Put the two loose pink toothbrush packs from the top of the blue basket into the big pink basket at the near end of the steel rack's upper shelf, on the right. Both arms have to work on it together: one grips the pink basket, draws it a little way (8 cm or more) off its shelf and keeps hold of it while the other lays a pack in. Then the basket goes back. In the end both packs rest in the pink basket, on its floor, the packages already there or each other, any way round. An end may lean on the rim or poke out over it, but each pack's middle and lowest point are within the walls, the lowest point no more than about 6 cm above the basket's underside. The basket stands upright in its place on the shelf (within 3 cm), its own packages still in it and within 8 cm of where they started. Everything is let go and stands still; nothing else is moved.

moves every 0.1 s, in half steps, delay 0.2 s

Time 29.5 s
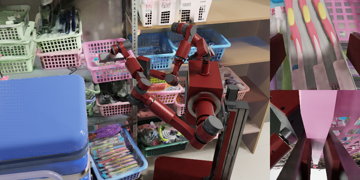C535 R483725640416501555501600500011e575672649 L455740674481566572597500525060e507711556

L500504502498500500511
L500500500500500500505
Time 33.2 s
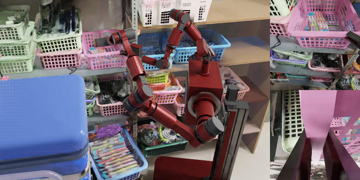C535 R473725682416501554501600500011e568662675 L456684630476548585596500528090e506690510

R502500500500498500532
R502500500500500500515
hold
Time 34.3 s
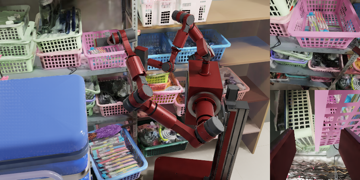C535 R481725671416500554500600500042e574662668 L456684630476548585596500528090e506690510

hold
hold
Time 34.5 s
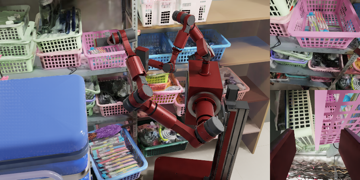C535 R482725670416500554500600500042e574662667 L456684630476548585596500528090e506690510

hold
hold
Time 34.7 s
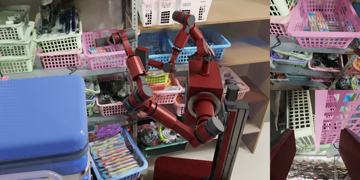C535 R482725670416500554500600500042e574662667 L456684630476548585596500528090e506690510

hold
hold
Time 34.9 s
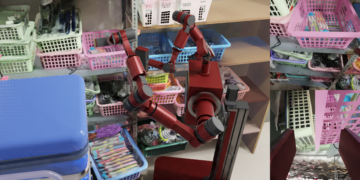C535 R482725670416500554500600500042e574662667 L456684630476548585596500528090e506690510

hold
hold
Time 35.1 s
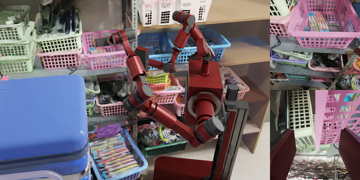C535 R482725670416500554500600500042e574662667 L456684630476548585596500528090e506690510

hold
hold
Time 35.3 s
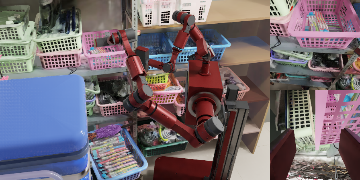C535 R482725670416500554500600500042e574662667 L456684630476548585596500528090e506690510

hold
hold
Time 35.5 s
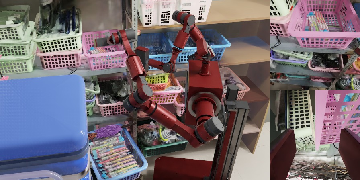C535 R482725670416500554500600500042e574662667 L456684630476548585596500528090e506690510

done
